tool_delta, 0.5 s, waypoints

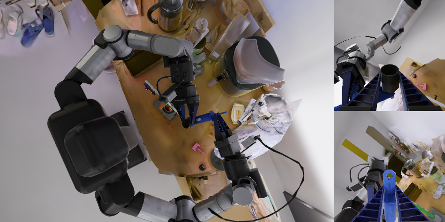R 193 823 34, -28 0 96, 62 76 18, 24. L 85 854 8, 9 21 -97, -68 73 10, 39. Camera 1347, 1 100 6, 100 -1 0

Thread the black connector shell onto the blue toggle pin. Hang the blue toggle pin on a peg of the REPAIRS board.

R496529500499501533476 L498514504500490530461
